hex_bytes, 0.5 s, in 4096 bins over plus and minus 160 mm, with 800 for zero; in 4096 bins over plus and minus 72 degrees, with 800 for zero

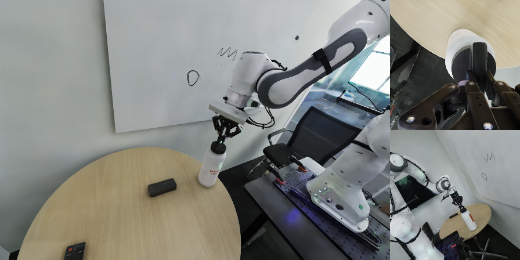R 197 375 537, 0 100 -1, -83 1 56, 17. Camera 655, 12 55 83, 98 -21 0

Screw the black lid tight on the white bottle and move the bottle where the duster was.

7F67C6862800800800FFF
